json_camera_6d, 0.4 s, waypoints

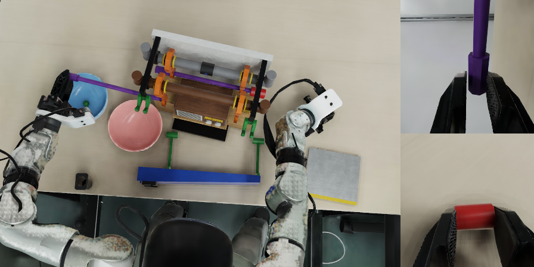R 328 -68 979, 71 -29 64, 53 82 -21, 32. L -297 -128 852, 27 -92 27, -1 28 96, 17. Camera 940, 0 -26 -97
{"right": {"position": [0.328, -0.068, 0.979], "rotation": [0.463, -0.489, -0.739, 0.531, 0.821, -0.211], "gripper": 0.032}, "left": {"position": [-0.297, -0.128, 0.852], "rotation": [0.964, 0.259, -0.065, -0.010, 0.280, 0.960], "gripper": 0.017}}

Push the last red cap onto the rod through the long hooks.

{"right": {"position": [0.328, -0.068, 0.979], "rotation": [0.465, -0.492, -0.736, 0.531, 0.820, -0.212], "gripper": 0.019}, "left": {"position": [-0.288, -0.125, 0.849], "rotation": [0.967, 0.247, -0.061, -0.010, 0.277, 0.961], "gripper": 0.001}}
